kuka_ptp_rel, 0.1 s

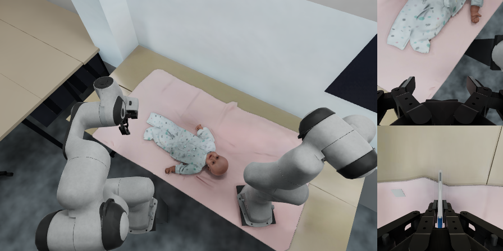R joints -28 2 -36 -156 4 158 4, 169 -670 85, 0 1 -100, -89 45 1, 8. L joints 1 -41 1 -154 0 112 46, 325 321 312, -1 -1 -100, -100 -1 1, 85. Camera -172 34 1244, 46 -1 -89, -5 -100 -2

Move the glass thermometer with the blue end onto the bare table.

R: PTP_REL {A1 -1.74, A2 1.70, A3 0.48, A4 1.42, A5 2.43, A6 -0.16, A7 -3.39}
R: GRIP(0.2)
